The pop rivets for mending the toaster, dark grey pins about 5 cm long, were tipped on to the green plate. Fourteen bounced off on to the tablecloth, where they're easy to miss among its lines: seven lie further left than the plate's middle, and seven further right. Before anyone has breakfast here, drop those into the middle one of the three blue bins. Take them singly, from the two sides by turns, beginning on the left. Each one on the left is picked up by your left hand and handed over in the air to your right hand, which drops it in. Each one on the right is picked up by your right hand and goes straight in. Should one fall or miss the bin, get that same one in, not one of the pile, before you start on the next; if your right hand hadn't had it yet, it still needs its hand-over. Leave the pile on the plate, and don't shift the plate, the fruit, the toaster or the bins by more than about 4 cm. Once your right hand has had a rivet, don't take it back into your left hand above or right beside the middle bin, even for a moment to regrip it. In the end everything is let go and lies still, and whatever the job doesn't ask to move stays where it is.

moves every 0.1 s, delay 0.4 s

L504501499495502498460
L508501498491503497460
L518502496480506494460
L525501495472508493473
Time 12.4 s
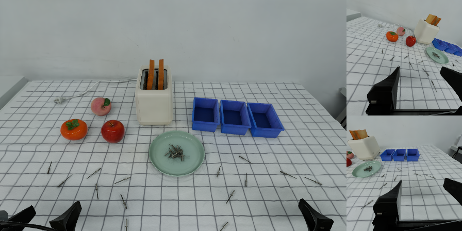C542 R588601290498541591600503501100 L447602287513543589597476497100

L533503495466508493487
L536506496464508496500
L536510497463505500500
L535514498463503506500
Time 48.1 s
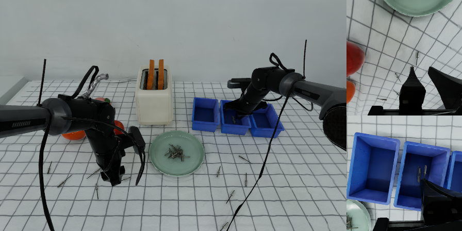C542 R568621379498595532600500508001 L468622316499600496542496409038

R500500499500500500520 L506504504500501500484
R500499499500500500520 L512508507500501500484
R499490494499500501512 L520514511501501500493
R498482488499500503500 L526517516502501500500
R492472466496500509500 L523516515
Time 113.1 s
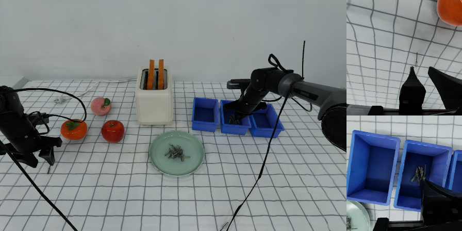C542 R568622379498595531600499508002 L413622326502600497598498519038

hold
hold
hold
hold
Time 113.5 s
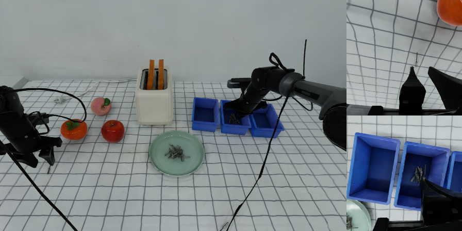C542 R568621379498595532600499508002 L413622326502600497598498519038

R500501499499500500519 L498504506500499500484
R500500499499500500519 L496509511500498500484
R499490494499500501512 L494515518500496500493
R498481489499500503500 L492517525501495501500
R492469467496500510500 L493515522502496501500
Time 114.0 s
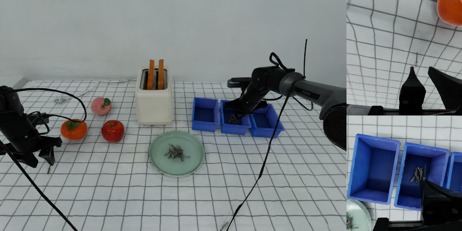C542 R568621379498595533600499508007 L413623326503600497598498519030

R485464446493500516500 L494512517502497501500
R479469429491500520518 L495509512
R475476423490500522518 L496506510
R472485420490500523509 L497505507502500501478
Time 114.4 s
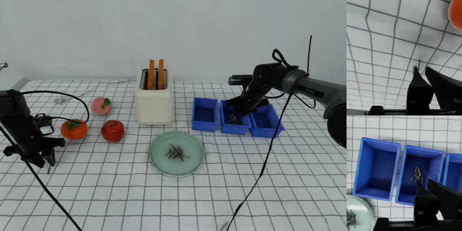C542 R568614377496594533600502507019 L412630330503600495597498524023

R471490419490500523500 L498505506502500501478
R471492419491501524500 L498505504501500501492
R471492421492501524500 L499505503
R470492422492501524500 L503495502501501499500
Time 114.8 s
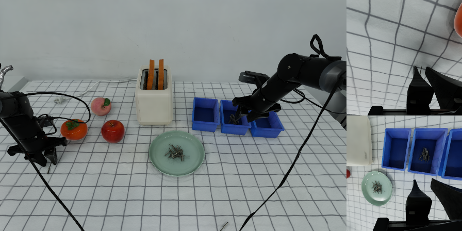C542 R561603353474593525597526505037 L411631333503600496597498525009

R470492423493501524500 L507485500501501497500
R468493422492501524500 L530474493501504491500
R466494422492500524500 L552463488502506486500
R463498430492500522500 L572463482502508482500
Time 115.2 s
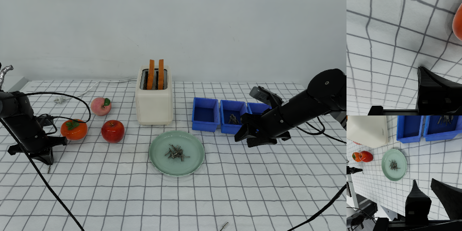C542 R553600326451586518587550499037 L411631333503600496597498525001

R462501437492499521500 L582470479501509480500
R468504458494499516500 L585478477501509479500
R475506477496500511500 L585482476501508479500
R485505491499500506500 L585484476501508479500
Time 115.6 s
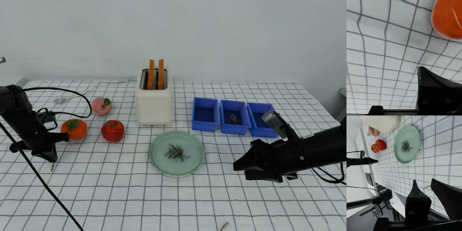C542 R543598302432572514572569492037 L422622331513599498597488521001

R493503496499500503500 L585484476501508479500
R496503496 L585484477502509478500
R498503496 L585484477503508478500
R498503496 L584483478503508479500
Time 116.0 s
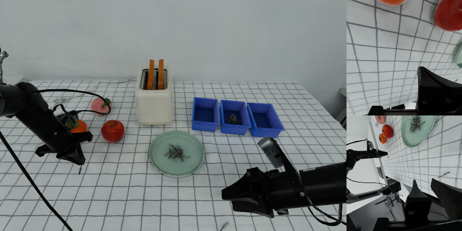C542 R535599291423563512562578489037 L449617323534594497593467514001

R498503496 L584483480503507479500
R498503496 L584483480504507479500
R498502497 L583483480504507479500
R499502498 L583483479503507478500
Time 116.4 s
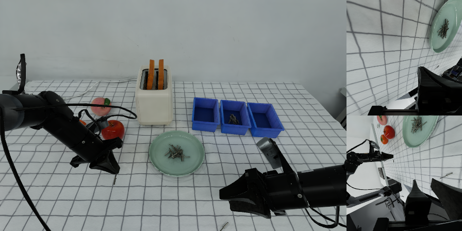C542 R535599291423562512561578490037 L477613314554584491584446506001

L582484479503507478500
L575487481502506480500
L568489482502505483500
L551490488502503487500
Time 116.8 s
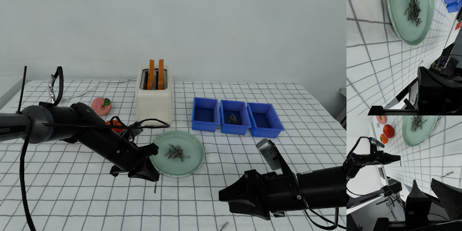C542 R534599291422562511561578489037 L504609307571570489570429497001

L537490494502502490500
L521491501503501493500
L512492503503501496500
L507493503502500497500
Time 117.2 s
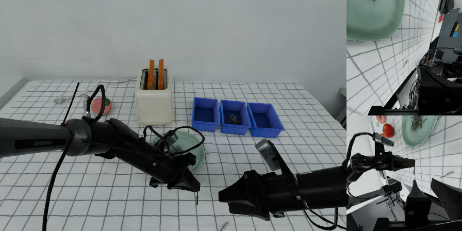C542 R534599290422562510561578489037 L526607300581556484556417494001

L506494503502500497500
L505494502502500498500
L505494502502501498500
L504495502
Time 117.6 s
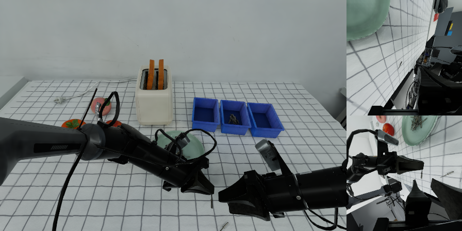C542 R534599290422562510561579489037 L530606299583553484553415493001

L502496501
L501498500
hold
hold
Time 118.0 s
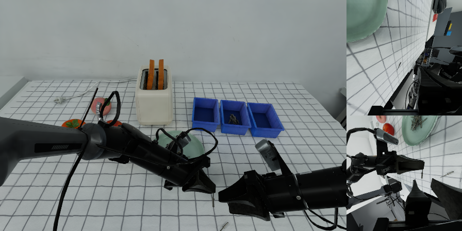C542 R534599290422562510561579489037 L531605300584553484552415492001

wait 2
R493507501500500500490
R486514502500500500490
R483518504501501500487
R484519507502502499492
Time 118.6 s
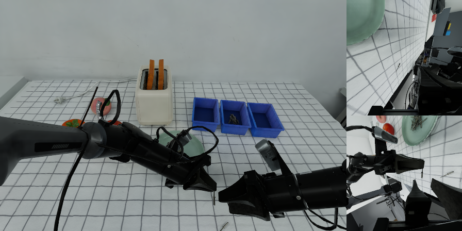C542 R534599290422562510561579489037 L531605300584552485551415491001

R489514507502502499494
R494509506
R498504504501501499480
R500502502501501499481
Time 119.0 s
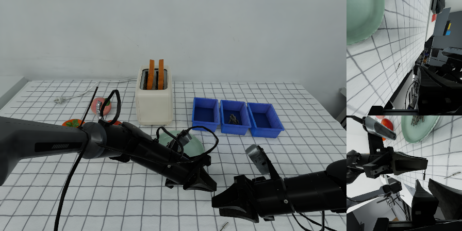C542 R529604290422561509560579489021 L531605300584552484551415491001

R500502502501500499495
R500501502
R501501502
R501500502
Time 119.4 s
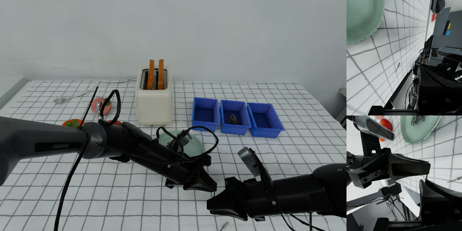C542 R527606291422561510560579488002 L531605300584552484551415491001

L500500500500500500520
L499499500500500500520
R511497505501500498499 L491498501501500501512
R520494507501500497499 L483496502
R534491527503500490499 L466495501506499508500
R543487545506498485499 L451496500510498514500
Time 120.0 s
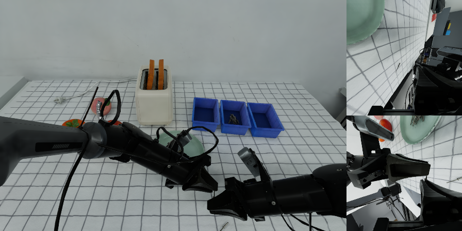C542 R528607291422562510561578489002 L531605300584552484551415491019

R545488562507498480499 L442499498513498520500
R543495568506498478499 L439503500514497522500
R539499572505499477499 L438505500515496523500
R536501574505500477499 L438506499516496523500
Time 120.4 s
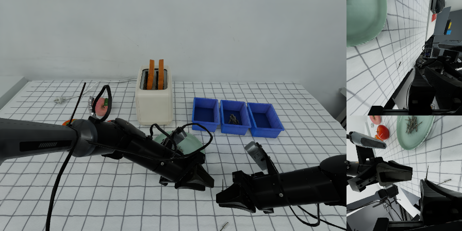C542 R537605300428569513568573492002 L524602300581557486555418486020

R535501575506500477499 L438506499516496523500
R535502576506500477499 L437506499516496523500
R535503577506500477499 L437506499517495523500
R535505577506501477499 L437505499517495523500
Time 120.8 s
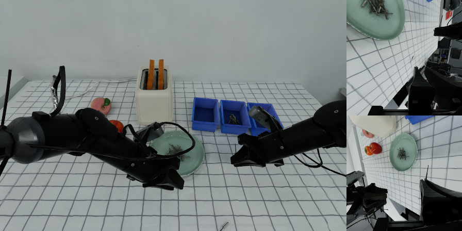C542 R548604325447583518584553500002 L506601298566575497572435475020

R535510576507501477499 L443505500516496520500
R534514576507502476499 L448504500515496518500
R529523566507502479499 L461503502512497513500
R524529556506502482499 L472502503509497510500
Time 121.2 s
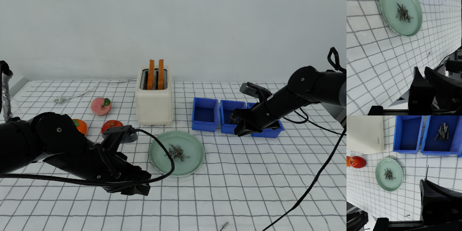C542 R558606351469592523595530507002 L486601296546588512585460467020

R515526536504501488499 L484502504506498505500
R508519523503501493499 L491502504504498503500
R504506513503501497499 L495501504503498501500
R502497509503502499499 L496501505503498501500
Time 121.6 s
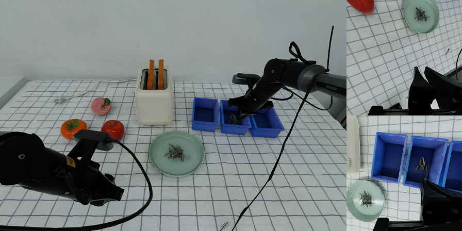C542 R567616373492595530599506508002 L473602295530592523591479464020

R501492507504502500499 L496501505503498500500
R501492506503502500499 L496501505503498500500
R501492505503502500499 L498501503
R502493504503502500499 L499500502
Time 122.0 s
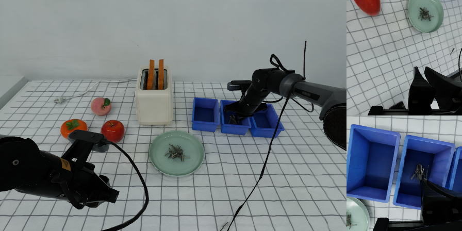C542 R568623378497596529600500509002 L472602295528593524592481464020

R502494503
R501494502
R501495501
R500496500
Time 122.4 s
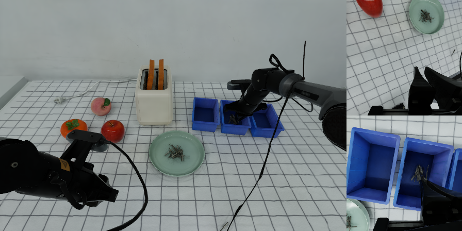C542 R568622378498595531600500508002 L471602296528592527592482465020

R500497500
hold
hold
hold
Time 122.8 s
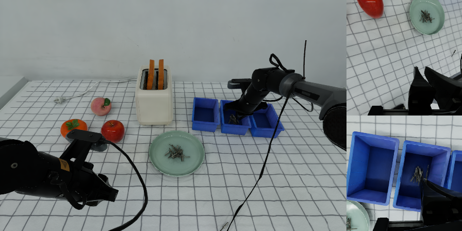C542 R569621379498595532600499507002 L471602296528592527592482465020

hold
R500500499499500500519
R500500499499500500519
R499490493499501500512
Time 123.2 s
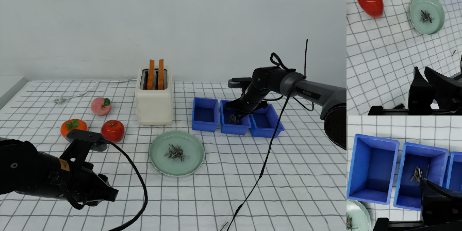C542 R569621379498594533600499507002 L471602296528592527592482465020

R498480487498502500500
R490473462495509501500
R482472440492515502500
R475483423490519503518
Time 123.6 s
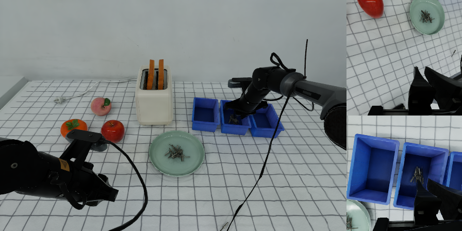C542 R569620379498594533600500507019 L471602296528592527592482465020

R472492417490521504518
R472502416490523504509
R472508416489523503500
R472510416489523503500
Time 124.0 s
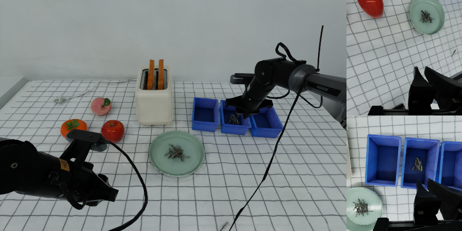C542 R563609364500596529600501494029 L471602296528592527592482465020

R473511415489523502500
R473512415489523502500
R473512415489524502500
R474514415489524502500
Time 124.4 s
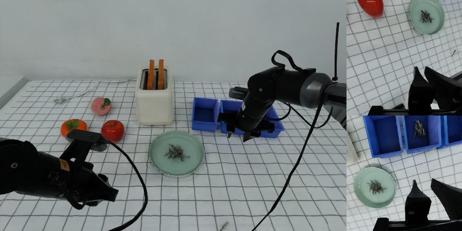C542 R553609336502598519595504470037 L471602296528592527592482465020

R474516415489524503500
R477521423489522502500
R479525431490521502500
R486524453492516501500
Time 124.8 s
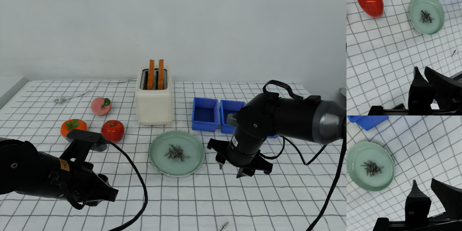C542 R543612309502600510585503447037 L471602296528592527592482465020

R491522472495512501500
R497515487497507501500
R500511493497504499500
R502508494497502498500
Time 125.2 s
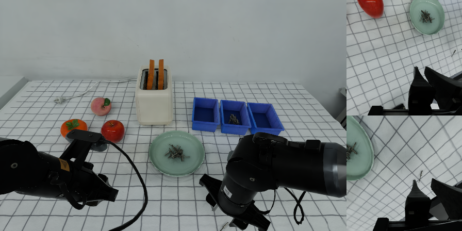C542 R536618286501600500571499430037 L471602296528592527592482465020

R503507494497501498500
R503507495497501498500
R503507495497501498500
R503505496497500498500
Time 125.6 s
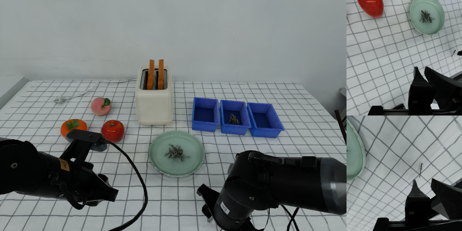C542 R534620285498600500568502426037 L471602296528592527592482465020

R502503497
R501502499
hold
hold
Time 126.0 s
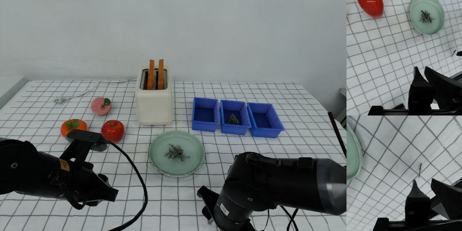C542 R535622284499600499567500426037 L471602296528592527592482465020

hold
hold
R501505500500502499484
R500510501500503499484
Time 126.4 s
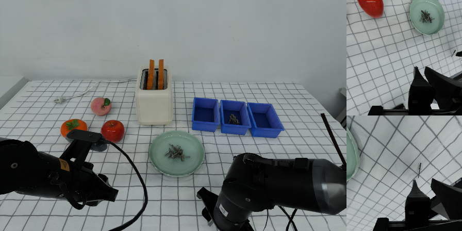C542 R535622284500600498567499426037 L471602296528592527592482465020

R499517503500505500492
R498522504501507501500
R497519505501506501500
R497515504501505501500
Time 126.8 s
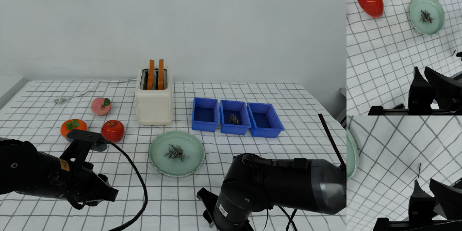C542 R535623283501600497567497426023 L471602296528592527592482465020

R498511504501503501500
R499509503
R499506503501501501478
R500505503501501501478
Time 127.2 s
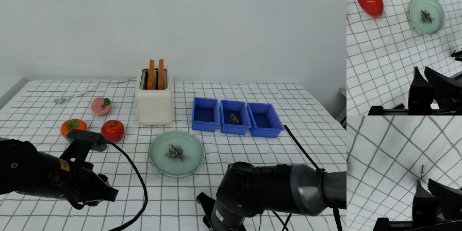C542 R535630283501600497564497423022 L471602296528592527592482465020

R502505501500501500492
R504505499
R504505499
R504505499
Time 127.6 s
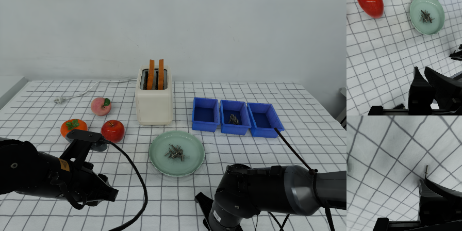C542 R533631285499600498563500422001 L471602296528592527592482465020

R506494504500500498500
R508482508501498498500
R516469531504490497500
R520456555508483497500
R526457575510477497500
R530464582511475497500
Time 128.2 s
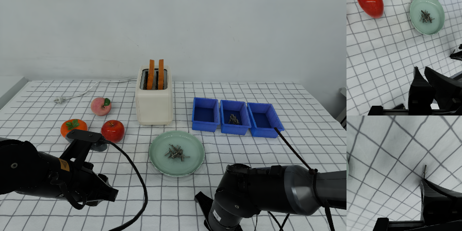C542 R535630284501600497563497422001 L471602296528592527592482465020

R533472585511474497500
R533477587511474496500
R534481587511473495500
R534482587511474495500
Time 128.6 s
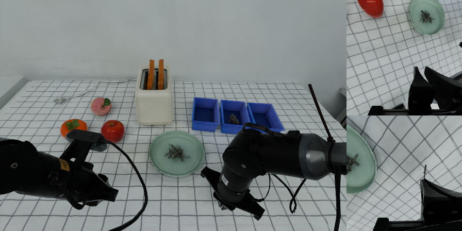C542 R542619304503600504577500437001 L471602296528592527592482465020

R534483588511474495500
R533484589512474495500
R533489588512474495500
R532494587511474496500
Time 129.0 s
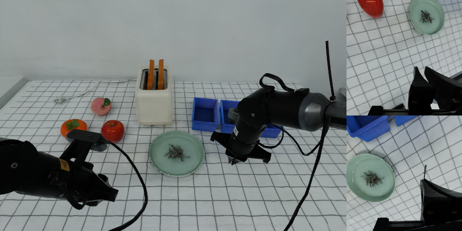C542 R552613332503599515592503461001 L471602296528592527592482465020

R526507578510477497500
R521516568509480497500
R512518547507487498500
R505515531506492499500
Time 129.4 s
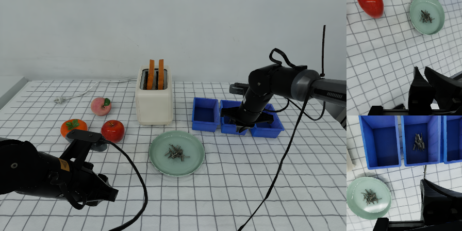C542 R563612361502597525599501489001 L471602296528592527592482465020

R501504519506497500500
R499495514506499501500
R500489512506500501500
R500489510505500501500
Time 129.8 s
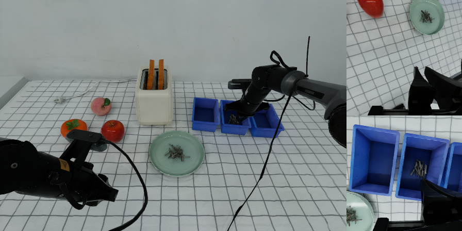C542 R568622376500596528600498507001 L471602296528592527592482465020

R500489510505500501500
R501489510505500501500
R501491508504500501500
R501493505
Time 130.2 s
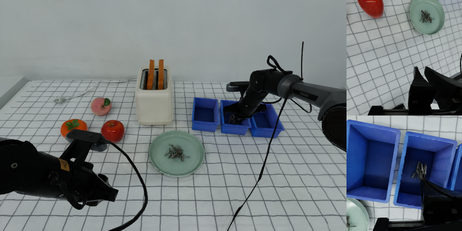C542 R568623377499596528600498508001 L471602296528592527592482465020

R500495502
R500496501
R500497500
R500497500
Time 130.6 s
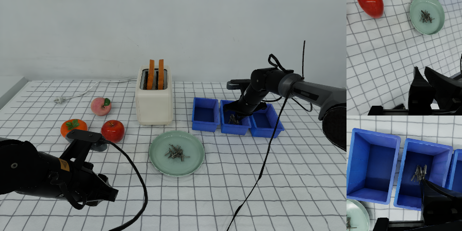C542 R568622379498595532600499508001 L471602296528592527592482465020

R500498500
hold
hold
hold
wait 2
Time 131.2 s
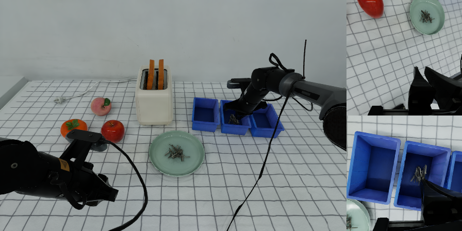C542 R568621379498595532600499508001 L471602296528592527592482465020

R500500500500500500520
R500499500500500500520
R500488495500500500512
R500477490
R501461468
R501452447
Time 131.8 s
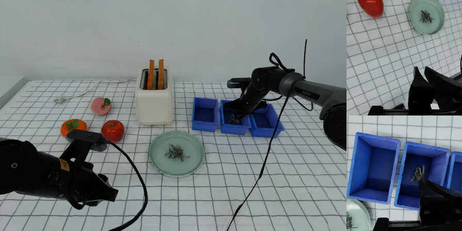C542 R568621379498595532600499508018 L471602296528592527592482465020

R499459436497500500500
R498468434
R497484447497500499500
R498494461497501499500
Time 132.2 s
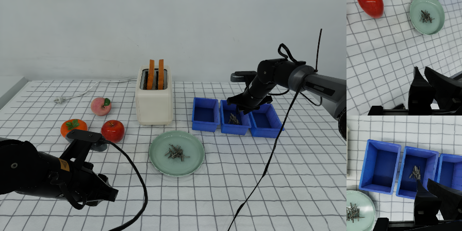C542 R569608372498594535600499508019 L471602296528592527592482465020

R499501478497501499500
R500504488497500499500
R500505494
R500505495
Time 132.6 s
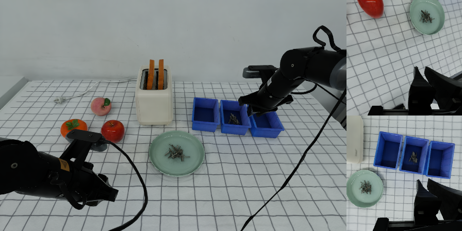C542 R569597355497594535600500508019 L471602296528592527592482465020

R500506495
R500506495
R500505495
R500503497
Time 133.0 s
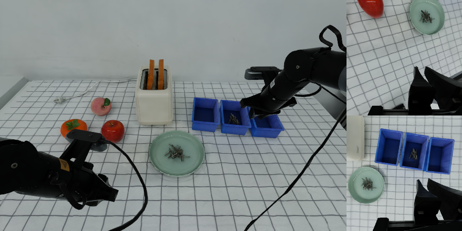C542 R569597353497594535600500508019 L471602296528592527592482465020

R500502498
hold
hold
hold
hold
